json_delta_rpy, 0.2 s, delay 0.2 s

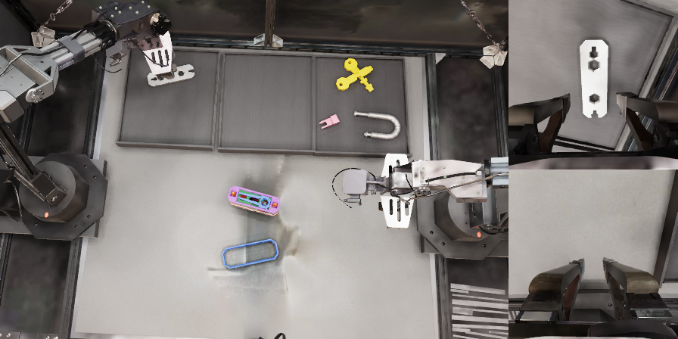R 12 -269 103, -1 0 -100, 100 0 -1, 20. L 326 241 68, 0 0 -100, 96 27 0, 51. Camera -164 10 1061, 23 1 -97, 5 -100 0

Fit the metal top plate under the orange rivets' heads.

{"right": {"grip": 0.39}, "left": {"position": {"x": -0.2, "y": 0.4, "z": -5.4}, "grip": 0.99}}
